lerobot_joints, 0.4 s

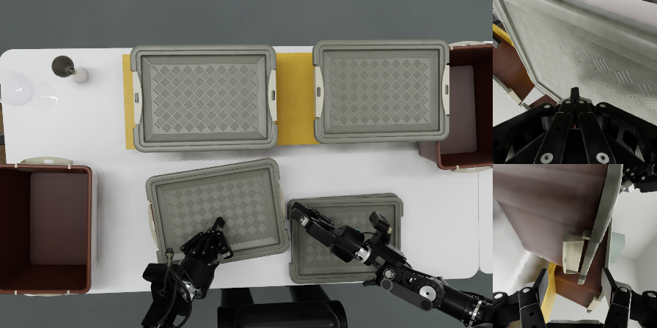R joints 39 -26 -4 81 -41 -15 31, 367 -3 116, 56 82 -14, -9 23 97, 63. L joints -87 49 47 -124 26 38 -2, 346 171 146, 64 -41 -65, -12 78 -61, 0. Camera 523 181 1033, -5 -8 -100, -2 -100 8
{"right_j1.pos": 39.3, "right_j2.pos": -25.9, "right_j3.pos": -3.8, "right_j4.pos": 81.3, "right_j5.pos": -41.5, "right_j6.pos": -14.9, "right_j7.pos": 31.3, "right_grip.pos": 72, "left_j1.pos": -87.0, "left_j2.pos": 48.7, "left_j3.pos": 46.8, "left_j4.pos": -123.8, "left_j5.pos": 25.9, "left_j6.pos": 37.5, "left_j7.pos": -1.7, "left_grip.pos": 0}

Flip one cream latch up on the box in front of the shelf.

{"right_j1.pos": 38.1, "right_j2.pos": -20.1, "right_j3.pos": 0.3, "right_j4.pos": 85.4, "right_j5.pos": -43.1, "right_j6.pos": -21.2, "right_j7.pos": 20.4, "right_grip.pos": 74, "left_j1.pos": -83.9, "left_j2.pos": 49.1, "left_j3.pos": 47.2, "left_j4.pos": -123.4, "left_j5.pos": 27.5, "left_j6.pos": 39.3, "left_j7.pos": -3.1, "left_grip.pos": 0}
